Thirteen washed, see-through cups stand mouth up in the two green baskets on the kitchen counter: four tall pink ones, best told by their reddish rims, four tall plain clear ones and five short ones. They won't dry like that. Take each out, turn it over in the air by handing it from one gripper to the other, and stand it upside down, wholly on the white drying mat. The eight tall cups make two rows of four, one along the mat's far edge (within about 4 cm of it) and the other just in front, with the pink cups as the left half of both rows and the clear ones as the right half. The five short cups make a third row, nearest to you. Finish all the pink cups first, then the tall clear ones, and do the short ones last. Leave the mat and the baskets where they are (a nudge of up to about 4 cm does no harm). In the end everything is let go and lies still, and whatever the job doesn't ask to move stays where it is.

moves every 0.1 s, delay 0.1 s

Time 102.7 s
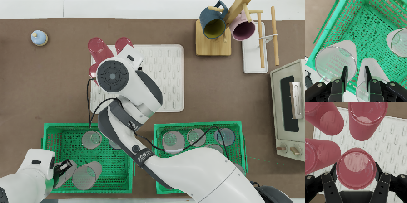C584 R480692300495596527598500519068e563620193 L430683212494600496581507558032e409595098

R495499517 L499520499
R495501515 L498528498
R497504511 L500533498
R499506507 L502528498
R500506504 L505522498
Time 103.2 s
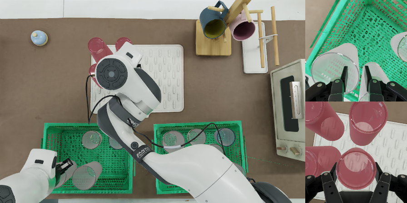C584 R479693303494596529598500518068e562623195 L428690212492600497581508558032e409595098

R501504503 L507513499498500498469
R501502502 L509507500497500497469
R501500502500500500514 L510503501497500497470
R501500502500500500512 L511502501497500497487
R501499502500500500512 L510501501497500497494
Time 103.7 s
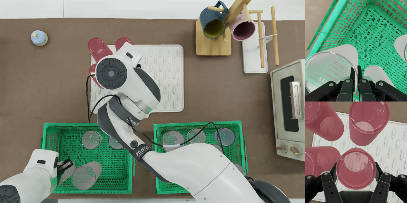C584 R479694304495596529598500518071e562624195 L426693211491600498581508558007e409595098

R501498501500500500507 L510501501497500497494
R501495501 L511494501497500497494
R502491501 L510486501497500497494
R502480500 L510465501497500497494
R503470499 L510445500497500497494
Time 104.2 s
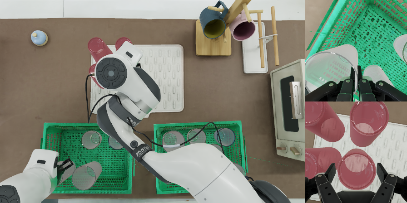C584 R479692304494595529598501518080e562623195 L427692211492600498581508558007e409595098

R503462498 L508428499497500498494
R503457496498500500500 L504420499
R504456493498499504507 L502418499499501498494
R505456491497499509507 L502420500499501497494
R508457486496499516507 L505426504500502491494
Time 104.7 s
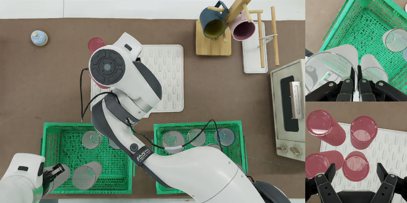C584 R479679306493595531599502516084e563622194 L429668212494600498581506558007e408597096

R512458481495499522500 L507432509502504487494
R518460476495499525500 L514442517503507481494
R523462469494499526500 L522450521504509476494
R526466463495499527500 L531463526505510473494
R526470461495500526500 L537472532505511472494
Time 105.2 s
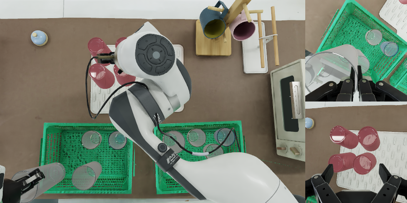C584 R481661306466590529594531513087e574610190 L432645216510599506583488555007e405597095

R522483465497500518500 L531483528503509478494
R522487465497500518500 L533490532503509478494
R519487465498500521500 L536494537504509476494
R516492471498500516500 L530496532503508481494
R522494472499501517500 L530499534503508479494
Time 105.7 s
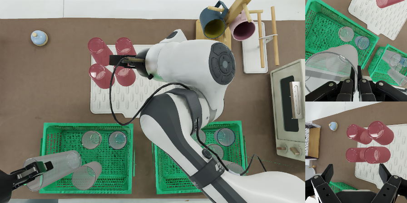C584 R486652299442577526581558510087e585598181 L441639225536592513581462545007e401595098

R521492470499501520500 L534499536505508477494
R522493468499501524500 L538498541506509473494
R527496468499502524500 L539499544507509472494
R528499467499503524500 L539500546507510471494
R528500467499503524500 L539500547508509471494
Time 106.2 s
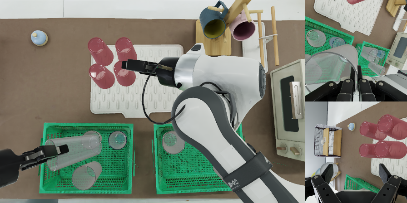C584 R492648294421556525560580507087e592592173 L452638237561577517570437533007e397591106

R521502471499502516500 L528500537505507479494
R520501470499501516500 L528500538505506480494
R518499470499502519500 L530496540506506478494
R520498468499502522500 L535493546508507474494
R524500469500502522500 L536494551509507473494
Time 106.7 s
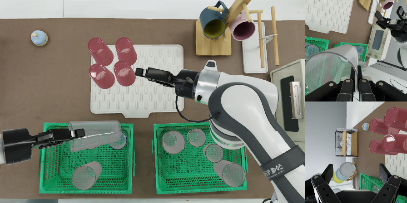C584 R498647288410534527536593502087e595589167 L463639247582555516552417521007e394587119

R525499470500502520500 L534497553509507474494
R524497473500502518500 L531497551508506477494
R519496477501502513500 L524496542506505482494
R516495479501503511500 L520494538505505484494
R513495481502503509500 L518492533505504485494
